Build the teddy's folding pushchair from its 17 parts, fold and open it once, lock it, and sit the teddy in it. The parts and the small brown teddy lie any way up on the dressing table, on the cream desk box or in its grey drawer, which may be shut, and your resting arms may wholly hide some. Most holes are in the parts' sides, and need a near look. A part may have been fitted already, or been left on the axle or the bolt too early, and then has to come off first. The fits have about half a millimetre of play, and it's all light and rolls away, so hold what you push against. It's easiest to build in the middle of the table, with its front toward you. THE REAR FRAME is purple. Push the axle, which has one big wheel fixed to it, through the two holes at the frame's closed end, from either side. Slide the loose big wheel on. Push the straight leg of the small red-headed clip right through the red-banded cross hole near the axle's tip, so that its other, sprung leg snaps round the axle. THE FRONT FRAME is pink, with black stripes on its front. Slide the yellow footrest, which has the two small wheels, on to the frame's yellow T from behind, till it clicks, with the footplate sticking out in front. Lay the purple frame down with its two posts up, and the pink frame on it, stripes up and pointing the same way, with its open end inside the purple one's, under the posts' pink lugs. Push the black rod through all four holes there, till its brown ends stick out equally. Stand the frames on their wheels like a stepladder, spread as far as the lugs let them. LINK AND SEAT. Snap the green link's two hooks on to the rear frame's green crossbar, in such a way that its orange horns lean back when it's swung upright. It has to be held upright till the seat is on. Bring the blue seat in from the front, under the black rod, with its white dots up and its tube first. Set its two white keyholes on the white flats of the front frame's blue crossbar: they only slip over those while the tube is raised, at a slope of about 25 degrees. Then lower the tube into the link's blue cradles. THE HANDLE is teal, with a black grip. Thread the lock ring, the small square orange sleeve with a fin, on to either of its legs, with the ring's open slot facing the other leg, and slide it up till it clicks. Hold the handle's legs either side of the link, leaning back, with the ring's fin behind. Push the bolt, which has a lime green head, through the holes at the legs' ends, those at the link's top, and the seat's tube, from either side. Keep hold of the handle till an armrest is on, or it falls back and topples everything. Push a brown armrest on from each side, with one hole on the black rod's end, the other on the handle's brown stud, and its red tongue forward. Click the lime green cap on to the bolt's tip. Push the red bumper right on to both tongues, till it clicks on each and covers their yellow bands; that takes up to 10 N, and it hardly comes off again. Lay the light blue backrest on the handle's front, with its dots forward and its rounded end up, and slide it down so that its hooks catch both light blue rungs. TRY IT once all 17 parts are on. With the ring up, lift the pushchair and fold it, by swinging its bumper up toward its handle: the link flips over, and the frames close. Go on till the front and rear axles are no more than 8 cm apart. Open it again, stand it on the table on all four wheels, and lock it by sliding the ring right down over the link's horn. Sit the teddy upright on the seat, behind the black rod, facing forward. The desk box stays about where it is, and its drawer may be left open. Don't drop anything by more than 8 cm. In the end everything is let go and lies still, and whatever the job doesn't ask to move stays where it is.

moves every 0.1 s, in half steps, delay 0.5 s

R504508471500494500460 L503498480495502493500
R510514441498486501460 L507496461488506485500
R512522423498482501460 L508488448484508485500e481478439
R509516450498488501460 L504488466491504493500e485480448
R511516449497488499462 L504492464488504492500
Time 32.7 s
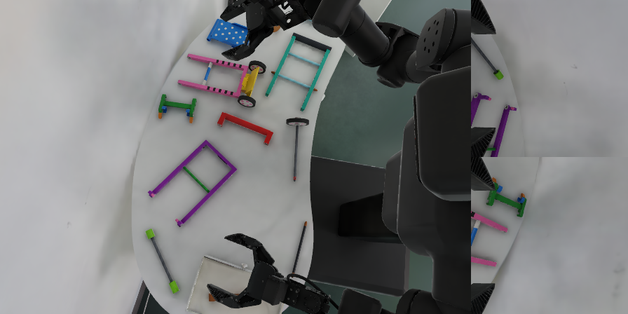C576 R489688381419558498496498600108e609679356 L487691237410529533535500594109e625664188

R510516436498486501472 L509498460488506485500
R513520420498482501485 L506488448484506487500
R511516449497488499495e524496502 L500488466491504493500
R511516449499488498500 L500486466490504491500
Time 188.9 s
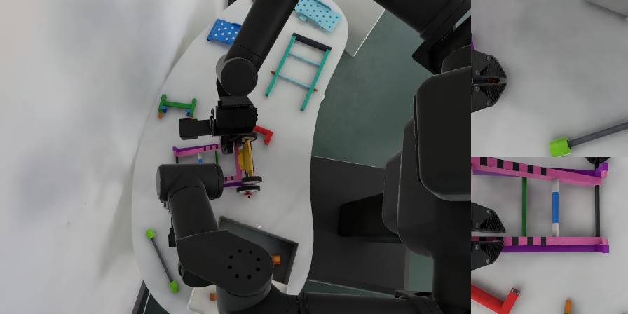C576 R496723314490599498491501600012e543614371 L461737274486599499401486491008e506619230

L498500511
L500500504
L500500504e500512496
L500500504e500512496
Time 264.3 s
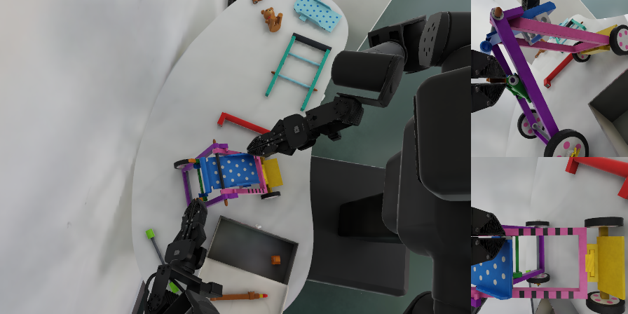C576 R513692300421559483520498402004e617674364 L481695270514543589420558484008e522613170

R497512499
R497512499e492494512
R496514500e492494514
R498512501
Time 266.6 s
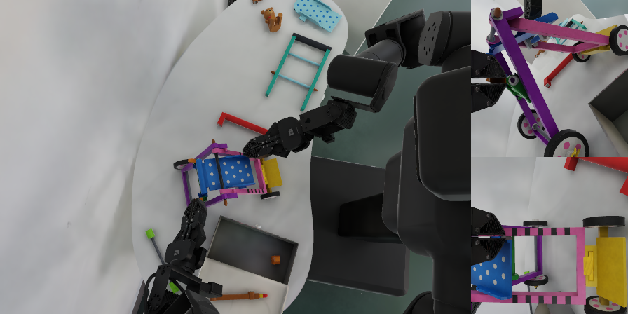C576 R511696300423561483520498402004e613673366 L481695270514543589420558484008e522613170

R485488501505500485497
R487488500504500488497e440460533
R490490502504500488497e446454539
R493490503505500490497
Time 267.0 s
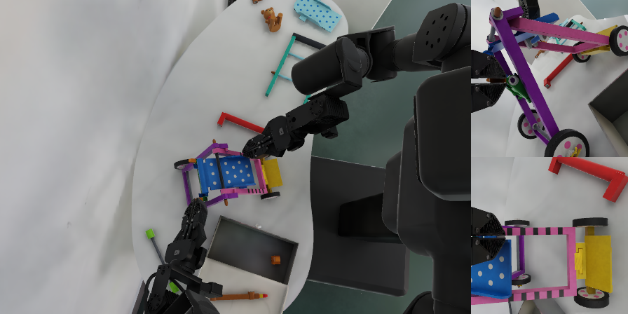C576 R510696300438577485520497402004e595676360 L481695270514543589420558484008e522613170

R492490501505500490497
R492492501504500488497e455458523
R489492500e468464523
R493494503
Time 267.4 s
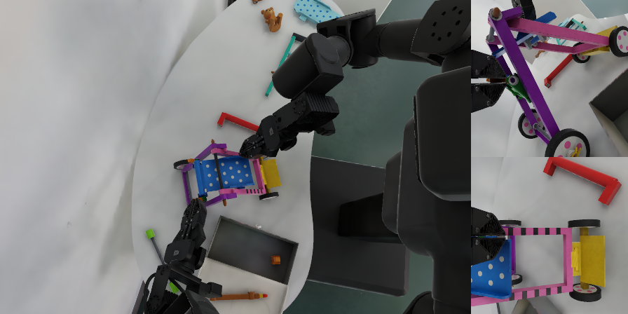C576 R509695300448585487520497402004e581669366 L480695270513543589420558484008e522613170

R496496501
R496496501
R496496501
R496496501
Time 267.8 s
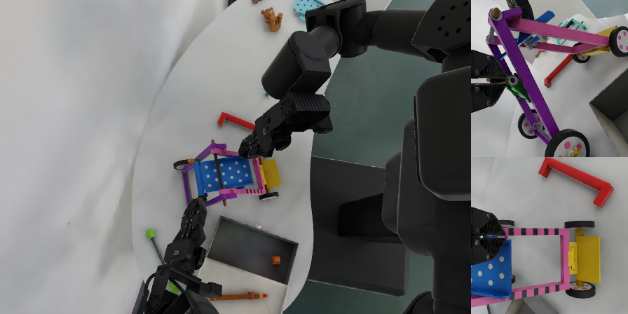C576 R508694299456589489520498402004e573663370 L480695270513543589420558484008e522613170

R498496501
R498496501
R498496501
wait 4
R498500501500500496497
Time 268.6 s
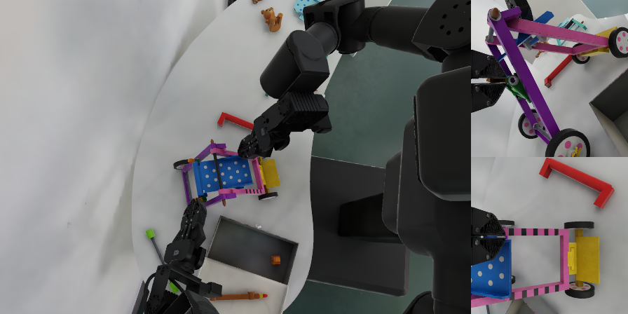C576 R508694300456589489520498402004e571661371 L480695270513543589420558484008e522613170

R498500501502500489497
R497500499503500484497e463460514
R496500500503500484497e460452519
R496500501503498486497
R496502501503500486497
R497502499503500484497e466458506
R497504499503500484497e463450510
R496502501503500486497
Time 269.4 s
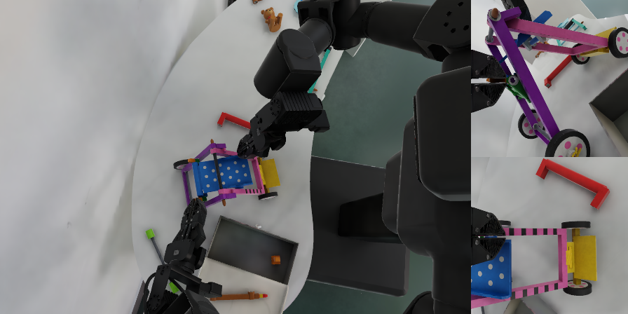C576 R507693300464593490519497402004e566656372 L480695270513543589420558484008e522613170

R496502501503500484497
R498502501502500489497e478472500
Re487478505
hold
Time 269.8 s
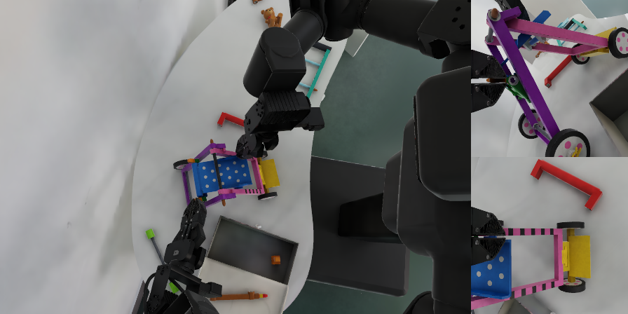C576 R507693299472596492519497402004e560650373 L480695270513543589420558484008e522613170

L504502500
L504502500
hold
hold
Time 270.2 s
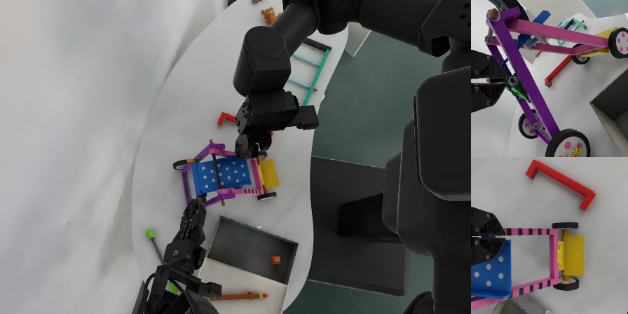C576 R507693299480598493520497402004e556645373 L480695270513543589420557484008e522613170

hold
hold
R500502500500500500514
R500502500500500500507
hold
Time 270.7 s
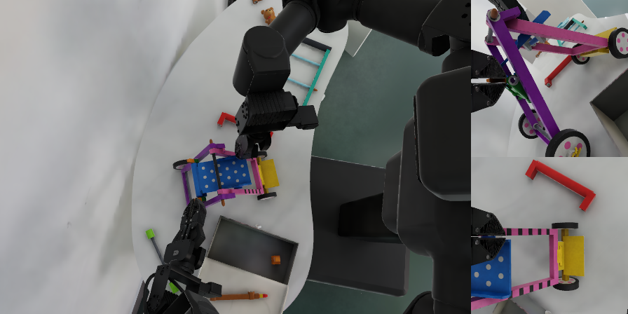C576 R507693299480598493520497402004e555644373 L480695270513543589420557484008e522613170

L493500498
L491500499
L491500499
L493500498
L493500498
L493500498
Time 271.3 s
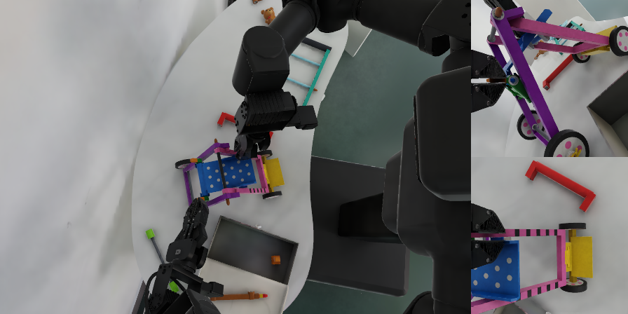C576 R506693300480598493519497402010e555644373 L482695271514543589420558485008e522613170

L493500498
L493500498
L493500498
L493500498
L493500498
L493500498
L493500498
L493500498
L493500498
L493500498
L493500498
L493500498
R500500500500500500510 L493500498498498501517
R500500500500500500510 L493500498498498501517
R500500500500500500508 L493498498500498500514
L491490504503500501505
L492492501
L494494502
L496496501
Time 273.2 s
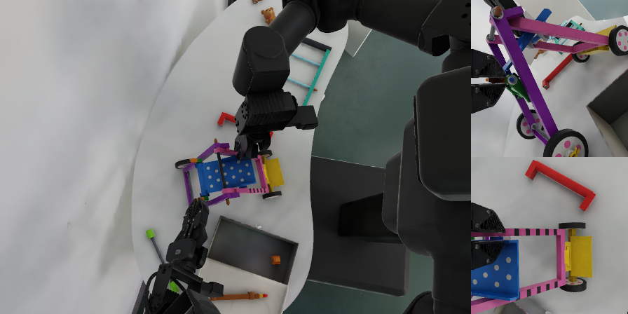C576 R506693299480598493519497402014e555644373 L482696270514544589420558484014e521613170

L498496501
hold
hold
hold
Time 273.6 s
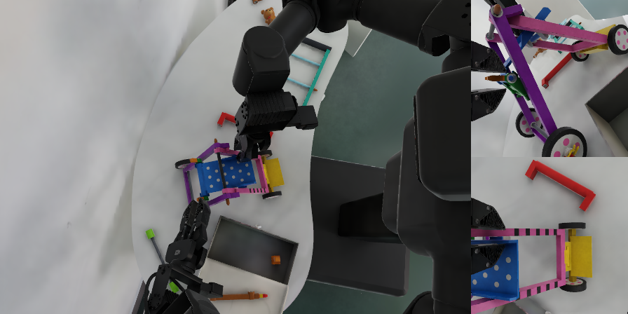C576 R506693299480598493519497402019e555644373 L481695270514544589420558484023e521613170

hold
R503486501 L498494488
R505472502 L495488474
R506446504e489450521 L491478452
R507430506e486432526 L489474438
R499450509 L491482459
R496482506 L485512461487498505514
Re495468510 L483536449476500509514
Re494458513 L483532455479498508510
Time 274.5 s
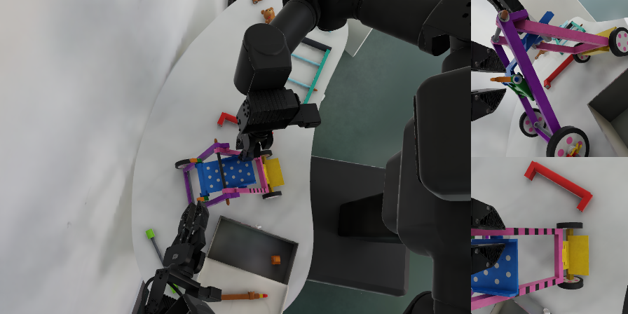C576 R508690299482598492520496402019e555642374 L480693267515543589420559485023e523612168

R496496506 L483532455479498506500
L481540445473500508500
Re497464508 L480530454479500506500
Re495456510 L481530456479498506500
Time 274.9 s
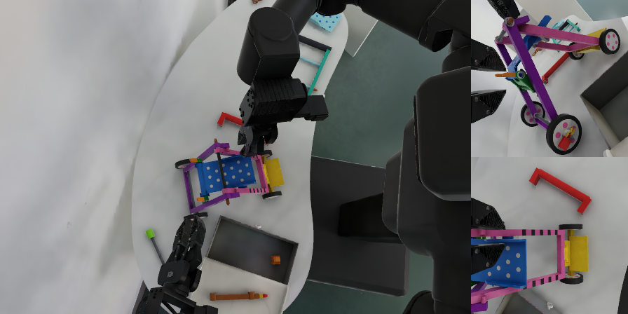C576 R509683300481598492520496402019e554634377 L478692258513549586419556481029e526610165

R498498505 L480538446473498508500
L485532454479500506500
L483530455479500508500
Re498468507 L480540446473500508500
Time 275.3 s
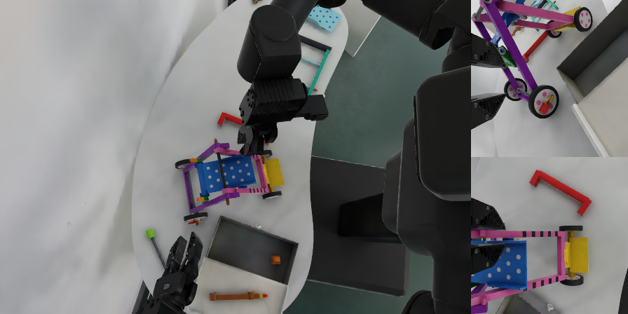C576 R509683300480598493519497402019e553630379 L475699248510563577417548472035e526608164

Re497464508 L485532454479500506500e492486512
R498498505 L483530455479500506500
L481538443473498508500
L482532453477500507500
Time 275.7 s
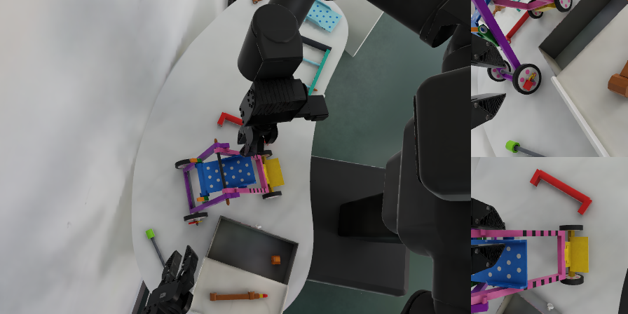C576 R509682300480598493519497402019e553626380 L471706239506574567415539465035e526606165

L485532454479500506500
Re499478503 L482534451478500508500
Re499478503 L487532454479500506500
L496520474488500502500
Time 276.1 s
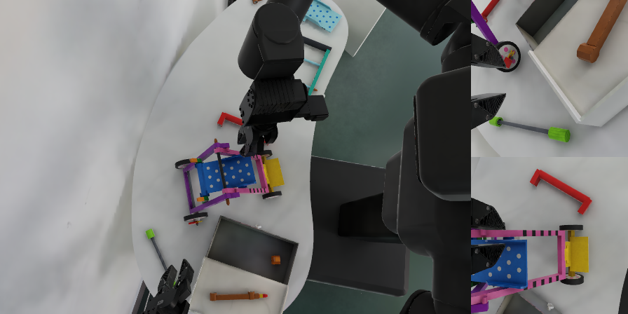C576 R509682300480598493519497402019e552622380 L467712229502585553413528459035e524604167

L496518478490500502500
L495522474488500502500
L496522474488500502500
L498518477490500502500
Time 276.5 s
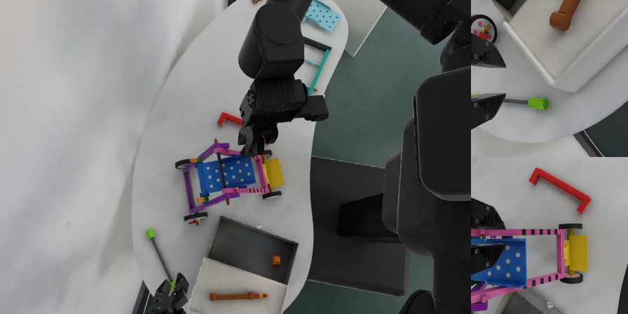C576 R509683300480598493519497402019e552621381 L463718220497592540412516455035e522603169

L497514482492500501500
Re498484501 L498512484492500501500
Re498484501 L498514484492500501500
L498514484494500500500
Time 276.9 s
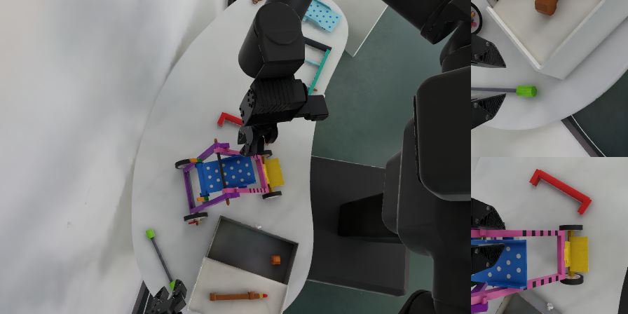C576 R509682300480598493519497402020e552619381 L462721215494594533412511454035e521604171

L498512484494500502500
L502510489
L504506494
L505504496
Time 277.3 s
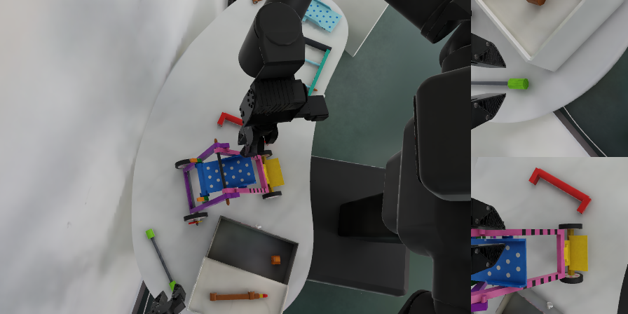C576 R509683300480598493519497402020e552618381 L461723212493596528412507453035e520604172

L505504496
L505504496
L504504499
L502504499
